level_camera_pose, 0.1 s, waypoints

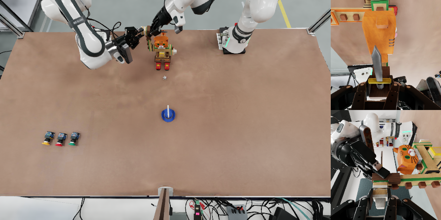R -149 643 694, 77 4 64, -3 100 -3, 31. L -101 652 703, -67 74 0, -4 -3 -100, 39. Camera 928, -2 94 33, 100 2 0
R463661423577504564497600497031 L475663426433574500496497400039

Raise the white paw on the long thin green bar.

R464661423576504564496600497000 L476664425433575500496497400053
